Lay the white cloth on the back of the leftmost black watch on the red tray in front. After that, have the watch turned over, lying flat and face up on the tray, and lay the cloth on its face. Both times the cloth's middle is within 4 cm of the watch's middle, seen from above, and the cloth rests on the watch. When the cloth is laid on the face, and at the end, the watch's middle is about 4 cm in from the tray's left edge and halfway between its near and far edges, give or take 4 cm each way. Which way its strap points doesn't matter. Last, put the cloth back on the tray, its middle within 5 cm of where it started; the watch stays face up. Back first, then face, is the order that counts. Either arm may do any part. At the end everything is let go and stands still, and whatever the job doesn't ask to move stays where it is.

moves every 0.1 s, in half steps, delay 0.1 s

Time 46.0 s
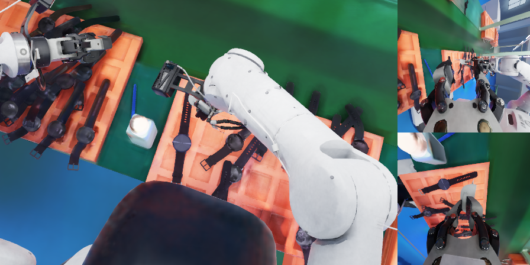C578 R502770333475596512542500591009e548662269 L455733353582547532554418480049e380728261

R466530507498494501492e501554513
R461542479
R465546456
R476538456
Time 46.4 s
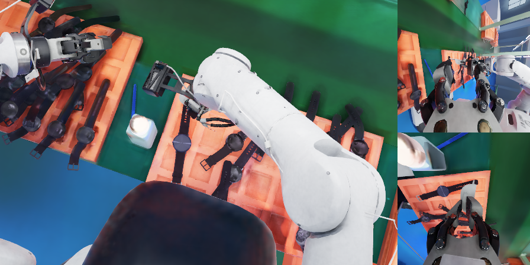C578 R496776333474596511540500592009e547670271 L455733353582547532554418480049e380728261

R481538456e520522501
R481544452e525530503
R477540451
R475538452
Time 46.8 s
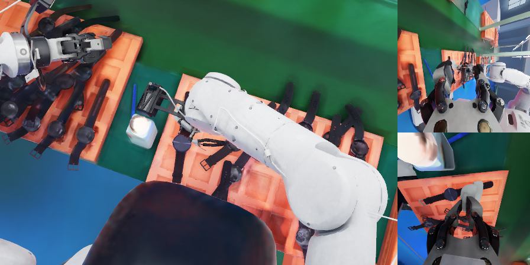C578 R493784324475596511540500592009e549673271 L455733353582547532554418480049e380728261

R477542453
R483534457e513528501
R484524459e519526499
R481518462
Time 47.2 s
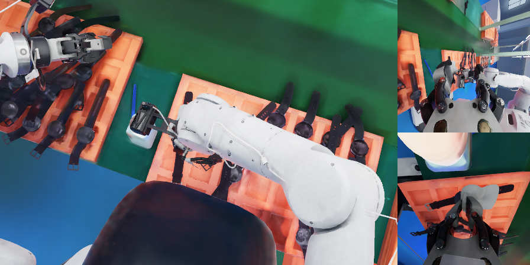C578 R489790317475596511539500592009e550677272 L455733353582547532554418480049e380728261

R479518459
R489508477501500502524
R494500490500500500524
R499488496500500500518e516504498
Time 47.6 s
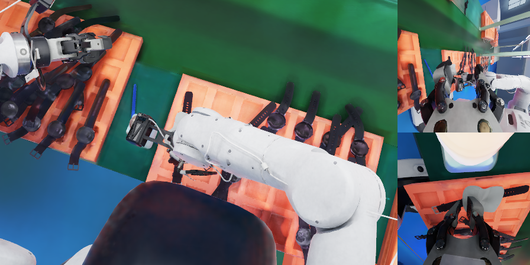C578 R487793311474596511540500592021e551678271 L455733353582547532554418480049e380728261

R498478501e520500496
R497468499
R497462499
R499472503
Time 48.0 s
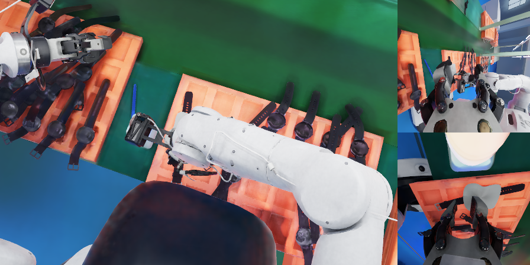C578 R487788311475596511540500592031e554678271 L455733353582547532554418480049e380728261

R498490501
hold
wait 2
R499512498
R499520498498502501500
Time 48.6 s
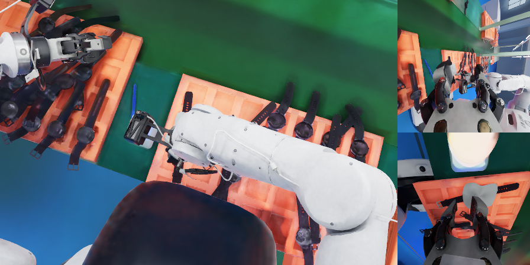C578 R487786311474596511540500592031e554676271 L455733353582547532554418480049e380728261

R499524498
R499522498
R499520498500502500500
R499518498e506522500
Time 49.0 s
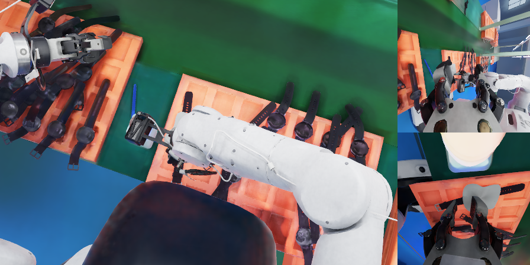C578 R487790311474596511541501591031e554679271 L455733353582547532554418480049e380728261

R499514496e508522499
R499512496
R498512501
R498508501499500503469
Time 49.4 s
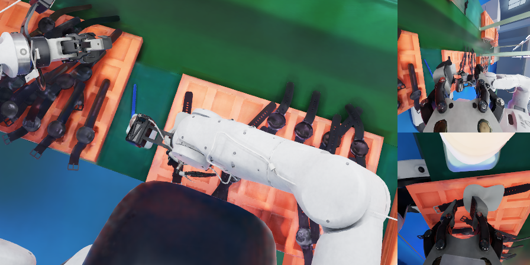C578 R487792311475596511542501591031e554682271 L455733353582547532554418480049e380728261

R499504498499500503469
R502502499500500500482
R500502500500500500492
R500502500500500500492
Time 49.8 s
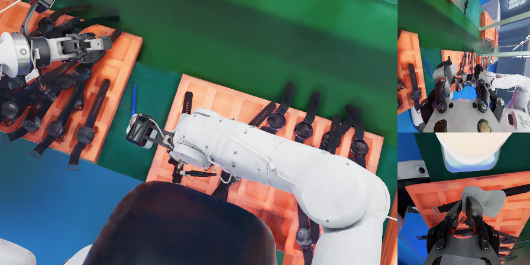C578 R487793311474596511542501591009e555682271 L455733353582547532554418480049e380728261

R499502498500500500492
hold
hold
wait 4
R499490496485500506492
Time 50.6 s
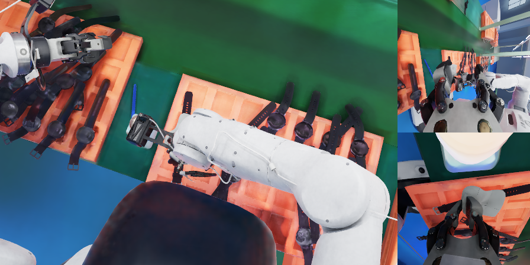C578 R487793311474596511542501591009e555683271 L455733353582547532554418480049e380728261

R498480494473500513492
R499470503470502516492
R501466502469504514492
R510438498488508507492
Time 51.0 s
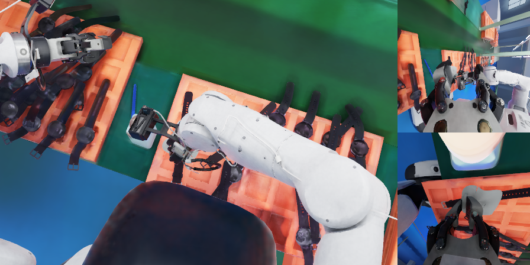C578 R486789308466594492540522589009e557683271 L455733353582547532554418480049e380728261

R521412494504510500492
R532406494518510491492e564430477
R539420502528512485492e558436473
R545438495527510487492
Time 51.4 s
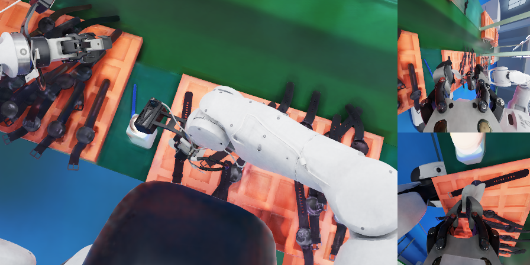C578 R491775307469595499548516586009e565675268 L455733353582547532554418480049e380728261

R557450493525508488492
R543470496516506492492
R545484489506506498492
R561494485500508500492
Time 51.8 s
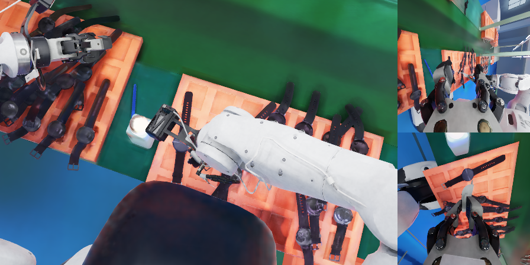C578 R500767306476596514553501585009e574666262 L455733353582547532554418480049e380728261

R566496487500508500492e556502467
R563498486502508499492e557506465
R565502481500508500492
R570506477500508500492
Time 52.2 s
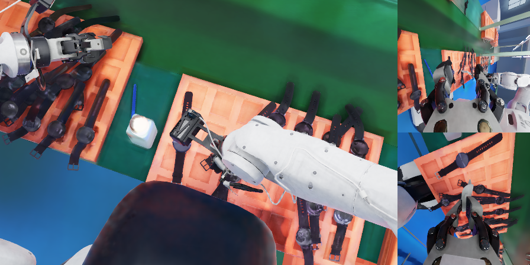C578 R513767302477596516557500582009e584666256 L455733353582547532554418480049e380728261

R545502489
R545502489500506500492
R559502485500506500492
R574504481500508500492e552512447
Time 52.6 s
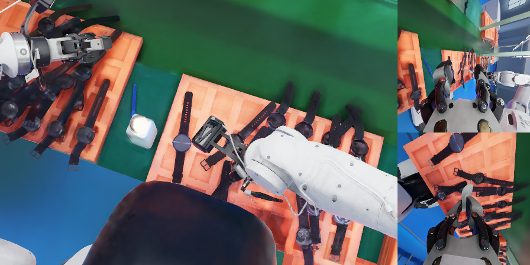C578 R524769299478596516561501580009e591665250 L455733353582547532554418480049e380728261

R545500489500506500492e535512465
R542502486500508500492
R555504482500506500492
R574506481500508500492
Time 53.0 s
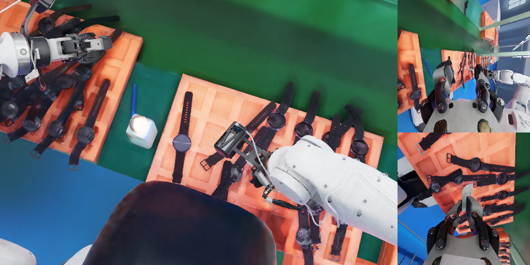C578 R535770295479596517564500577009e598667242 L455733353582547532554418480049e380728261

R546502491501506502492
R542504486501508502492e526514457
R554508479502508499492
R553512477500508500492
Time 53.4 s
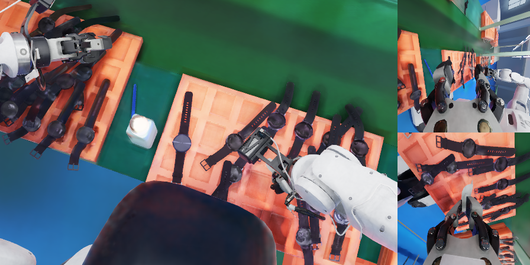C578 R546771292479596519567500574009e604668233 L455733353582547532554418480049e380728261

R521524472
R498534467
R476546456
R465550456
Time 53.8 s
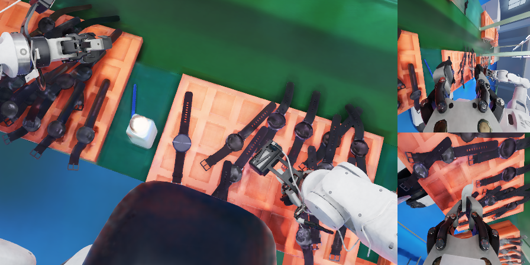C578 R549777286480596520569499572008e607671228 L455733353582547532554418480049e380728261

R472536468e501530508
R472536468e499534509
R466542468
R468536468
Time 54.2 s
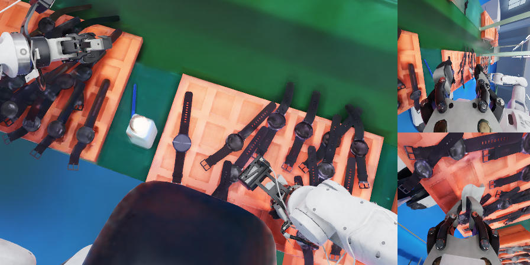C578 R544785280480596520570499572008e607677230 L455733353582547532554418480049e380728261

R469536465
R464540463
R458538454
R458530454
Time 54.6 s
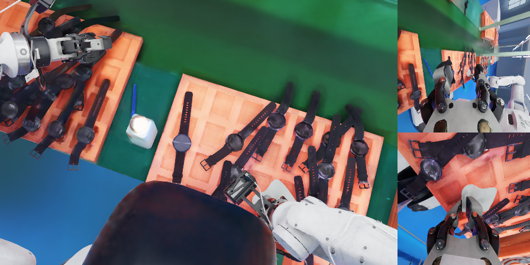C578 R537793273480596520570499572008e605682234 L455733353582547532554418480049e380728261

R475512473498500501525
R489500487498500501525e502512495
R500486500500502500518e506502489
R499478503
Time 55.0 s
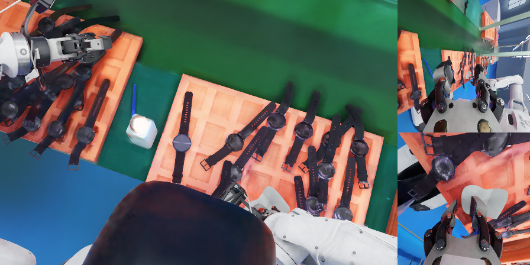C578 R533795268480596519569500572030e604686236 L455733353582547532554418480049e380728261

R501468504
R502460506
R536448503502500499517
R570440503502500499517
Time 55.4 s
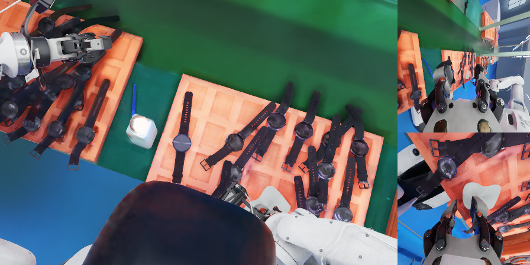C578 R534789268480596518569501572034e606683231 L455733353582547532554418480049e380728261

R590438505502502499527
R591438507502502499518e532486369
R591438507504504499526e522506365
R589436508504506500518
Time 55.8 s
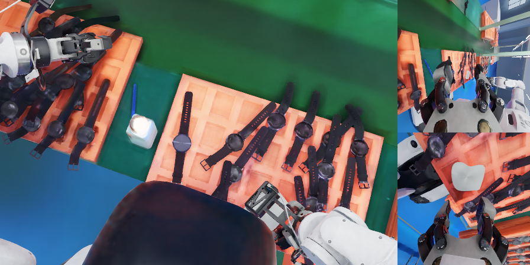C578 R550777266480596517568501573066e612677211 L455733353582547532554418480049e380728261

R553460509504504500511
R520484512
R503498503
R501498502
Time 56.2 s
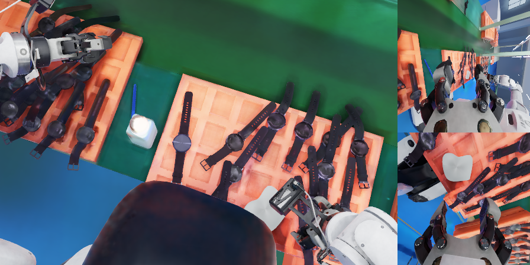C578 R559771267480596519570500572080e613679197 L455733353582547532554418480049e380728261

hold
hold
hold
hold
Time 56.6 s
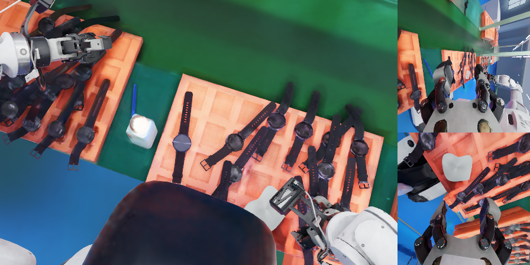C578 R559771267480596519570500572080e613679197 L455733353582547532554418480049e380728261

hold
hold
hold
hold
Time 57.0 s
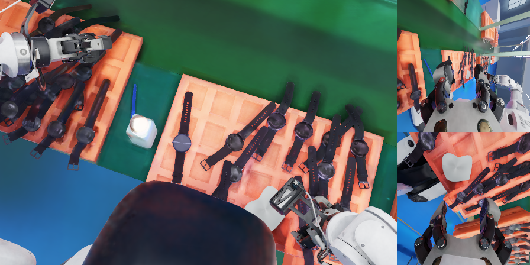C578 R559771267480596519570500572080e613679197 L455733353582547532554418480049e380728261

hold
hold
hold
hold
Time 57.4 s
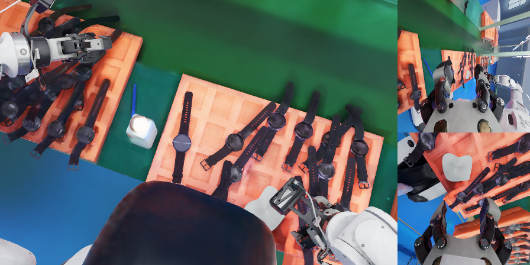C578 R559771267480596519570500572080e613679197 L455733353582547532554418480049e380728261

done
